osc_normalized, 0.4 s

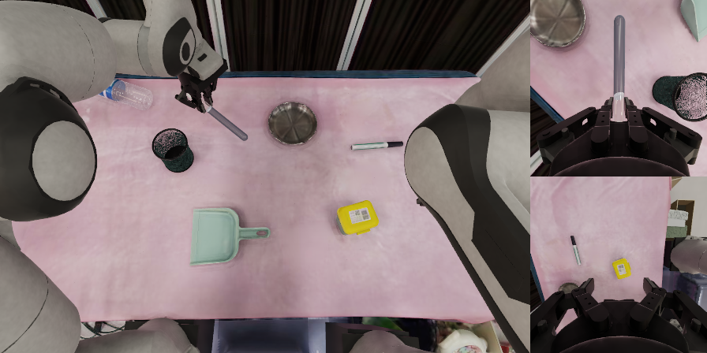R 336 -248 305, 0 2 -100, -100 0 0, 85. L 600 200 99, -12 -7 -99, -80 60 5, 19. Camera 112 4 850, 36 3 -93, 5 -100 -1

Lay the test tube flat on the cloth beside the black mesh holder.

[0.000, 0.000, 0.000, 0.000, 0.000, 0.000, -1.00, 0.021, -0.041, -0.251, -0.034, 0.009, -0.005, 1.00]
